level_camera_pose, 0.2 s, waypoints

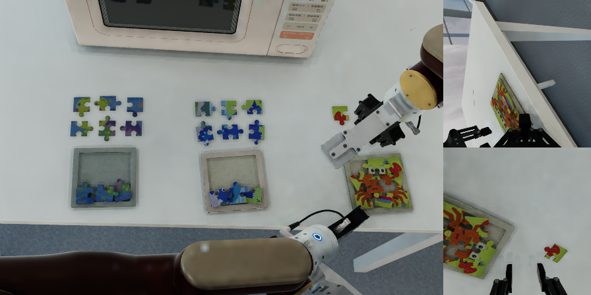R 331 855 373, -1 99 12, -61 -11 79, 36. L 313 878 218, 68 58 44, -45 81 -37, 0. Camera 892, 7 93 36, 100 -8 0
R583714343499599512439489579036 L578720304568558544455581463000

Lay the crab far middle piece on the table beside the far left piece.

R587714334500599516502484599034 L578720304568558545455581462000
